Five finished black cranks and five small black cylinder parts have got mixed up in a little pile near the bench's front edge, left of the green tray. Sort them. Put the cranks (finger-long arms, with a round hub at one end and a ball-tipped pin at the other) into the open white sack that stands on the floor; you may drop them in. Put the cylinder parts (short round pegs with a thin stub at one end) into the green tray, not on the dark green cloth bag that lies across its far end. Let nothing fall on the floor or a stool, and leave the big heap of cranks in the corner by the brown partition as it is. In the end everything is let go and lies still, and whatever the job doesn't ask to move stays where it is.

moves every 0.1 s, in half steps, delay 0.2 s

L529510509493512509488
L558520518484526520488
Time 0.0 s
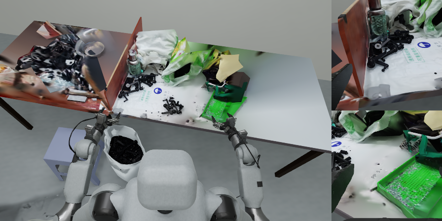C556 R587755413475526593597501525101e612771258 L426752416527523593596501472100e392766263

L575522526481534526479e404402581
L577524528481536528485e406384597
L577530528479536530479
L579530528477536529485
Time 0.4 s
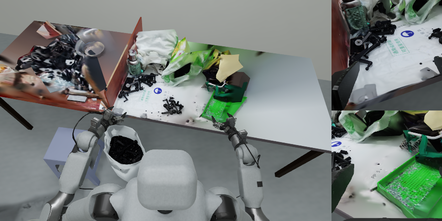C556 R587755413475526593597501525101e612771258 L441756420542539582586511451079e382754276

L580522532479536528479e474410630
L578520534481534528485e478380633
L574526532479536530479
L580530534477538533485e520364649
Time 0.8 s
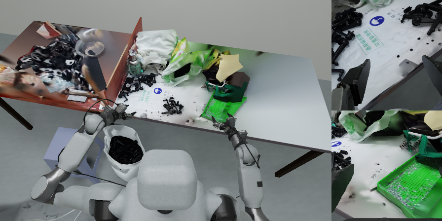C556 R587755413475526593597501525101e612771258 L458762424551559563569516429056e375737299

L582528537476540535479e545366660
L585528539476544539485e574376665
L579526544478542539491e597394659
L571520545482536534500
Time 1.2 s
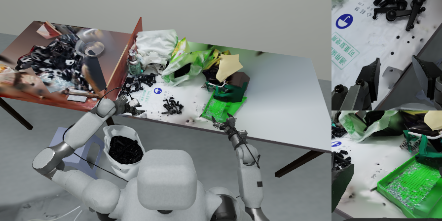C556 R587755413475526593597501525101e612771258 L475769428552577537544513411032e382717325

L565526539479532530500
L572524539479532528500
L562520538483530526500
L554518536486526524500
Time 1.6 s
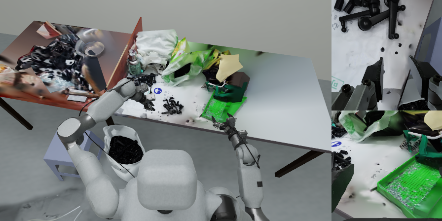C556 R587755413475526593597501525101e612771258 L492774433540591511515505401030e406703350

L523510528493510513500
L502502516e533484511
L487500507e504486500
L492500505
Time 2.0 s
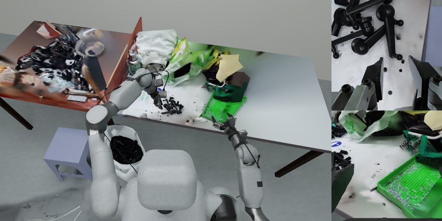C556 R587755413475526593597501525101e612771258 L499777437532595501504499400030e426698360

L498498502
hold
hold
hold
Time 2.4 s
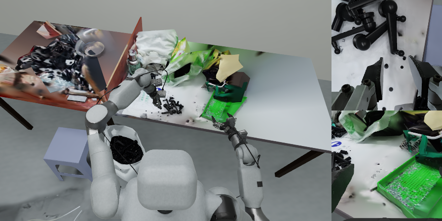C556 R587755413475526593597501525101e612771258 L498777438531595501504500400030e426698360

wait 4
L510522499
L522544498500496500500
L529566493498494500500
L529572491
L525562493e523524508
L520554496e523518506
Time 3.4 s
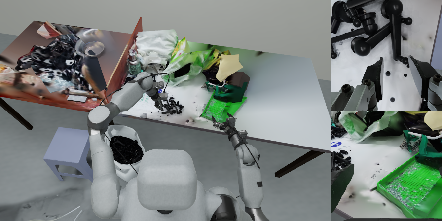C556 R587755413475526593597501525101e612771258 L503787438531595503507501400030e428701361

L508542499
L506536497
L504520498498500500490
L504510498498500500490
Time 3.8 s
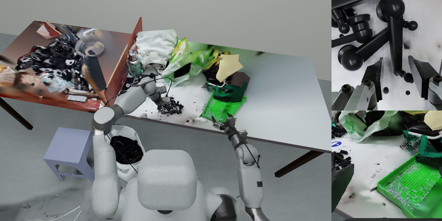C556 R587755413475526593597501525101e612771258 L505794438531595503507500400030e431705362

L502504498498500500485
L502504496500500500490
L500504496500500500490
L500504496498500500494
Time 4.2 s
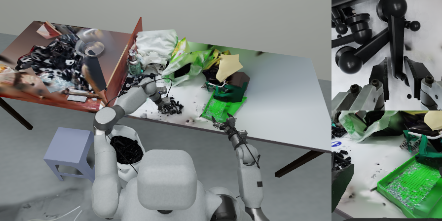C556 R587755413475526593597501525101e612771258 L506795438531595503507500400015e432705362

L500504498498500500485e504492502
L500502500500500500485e504492502
L498502500500500502486
hold
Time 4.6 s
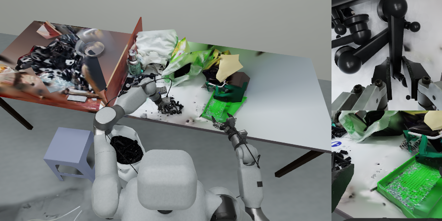C556 R587755413475526593597501525101e612771258 L506795438532595502507499400015e432705362

hold
L500494498
L500486498
L500464500
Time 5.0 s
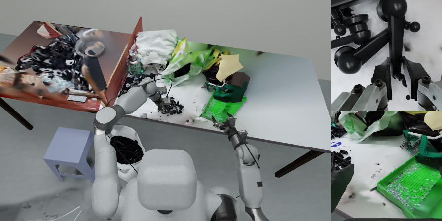C556 R587755413475526593597501525101e612771258 L506795438531595502507499400015e432704362

L498442504
L499424506
L501418506
L502422504
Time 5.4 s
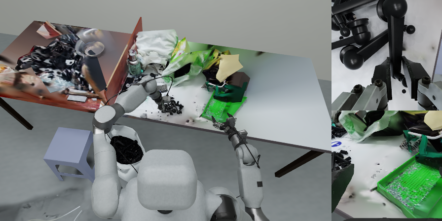C556 R587755413475526593597501525101e612771258 L505787437530595501507499400015e432700362

L503430506
L502458504
L502480504e502478498
L502494502e502484498
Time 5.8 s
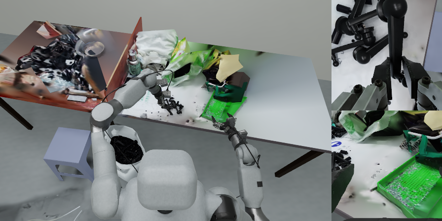C556 R587755413475526593597501525101e612771258 L506776437530595502507499400015e431694361

L498494504
L502492502
L502492502
L502494502
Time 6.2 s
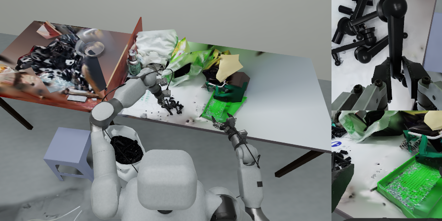C556 R587755413475526593597501525101e612771258 L505776437531595501507499400015e432692361

hold
hold
hold
hold
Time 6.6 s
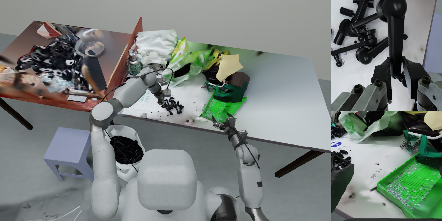C556 R587755413475526593597501525101e613771259 L506775437531595502507499400015e430692361

R474510517488506501482 L466502504500492500490
R449518536474512503482 L434504505500486500490
R409514554466512506470e607408619 L392504509500478502490
R402526561460514500479 L380506507500476500490
R390538564454516501470e556396705 L372506504500474500490
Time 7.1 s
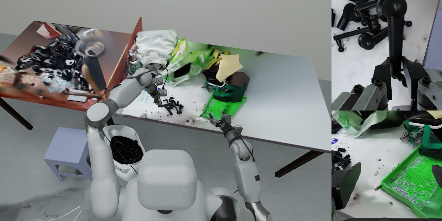C556 R580758420482539590598508516080e619765273 L494775439530595505516500401015e423692358

R391536570450518501479e498424725 L369508500498472500490e423490458
R395530575450520501470e444452727 L374508483498474500490e420486450
R390524580452520501479e398470716 L370510472500474502490
R394518580458518502475 L383512442500474502490
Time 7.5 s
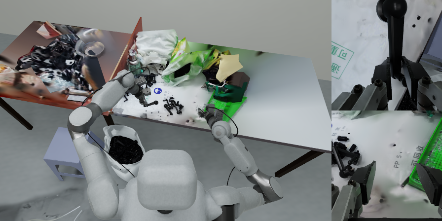C556 R560767431491568573599515498046e621751308 L468777439529595510535500406015e406690349

R407524574456520505485 L401514420498474500490
R415526567458520504491e383436629 L416530406498476500490
R422524565462518504500e405400609 L415546402498476504490
R448522556468518501500 L425570401496476502490e447480421
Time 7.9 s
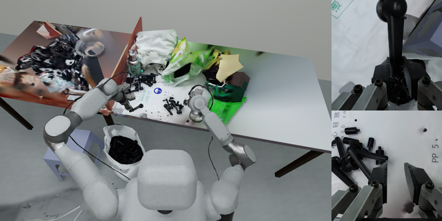C556 R537772444495587549597516482022e599743341 L447779427527595517553500415015e390686334

R459518549472516501500 L432580409496476500490
R481512528484510500500e455444535 L439592414496474500490
R501504514496504498500 L445596419498474500490e460532444
R513502505 L456594424496478500490e471526455
